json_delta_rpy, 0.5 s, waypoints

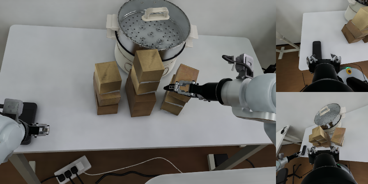R 421 -64 264, 50 43 -75, 5 -88 -47, 83. L 414 381 53, 47 -9 -88, -14 -99 2, 83. Camera 8 202 915, 52 -19 -83, -11 -98 16

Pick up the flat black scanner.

{"right": {"position": {"x": 8.9, "y": 42.6, "z": -10.5}, "rotation": {"roll": -4.2, "pitch": 0.5, "yaw": 1.6}}, "left": {"position": {"x": -12.2, "y": 39.6, "z": 19.1}, "rotation": {"roll": 2.6, "pitch": 8.4, "yaw": 3.8}}}
